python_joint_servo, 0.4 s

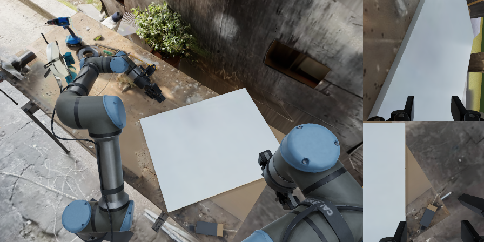R joints -32 -86 -60 -125 81 96, 355 -146 556, 14 -11 -98, -62 -79 0, 65. L joints -56 -134 -69 -110 48 55, 668 457 114, -3 -85 -53, -4 -53 85, 47. Camera 85 -30 1200, 42 26 -87, 53 -85 0
right.servo_j([-0.551, -1.500, -1.043, -2.173, 1.418, 1.680])
right.gripper.move(0.065)
left.servo_j([-0.976, -2.340, -1.206, -1.921, 0.841, 0.962])
left.gripper.move(0.047)

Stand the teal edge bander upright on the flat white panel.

left.servo_j([-0.946, -2.043, -1.303, -1.861, 0.878, 0.719])
left.gripper.move(0.054)
